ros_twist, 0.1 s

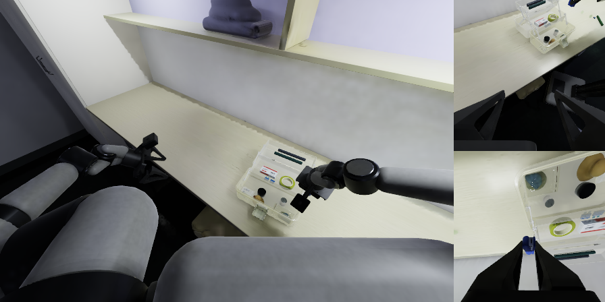R 398 -233 152, 24 -19 -95, 70 71 4, 21. L 462 292 200, 22 -71 -67, -94 -33 4, 90. Base. Camera 62 58 683, 71 1 -71, 1 -100 0

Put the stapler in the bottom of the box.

right_twist: {linear: {x: 0.020, y: 0.132, z: -0.003}, angular: {x: -0.01, y: -0.02, z: 0.20}}
right_gripper: {position: 0.015}
left_twist: {linear: {x: 0.000, y: 0.000, z: 0.000}, angular: {x: 0.00, y: 0.00, z: 0.00}}
left_gripper: {position: 0.090}
cmd_vel: {linear: {x: 0.000, y: 0.000}, angular: {z: 0.00}}
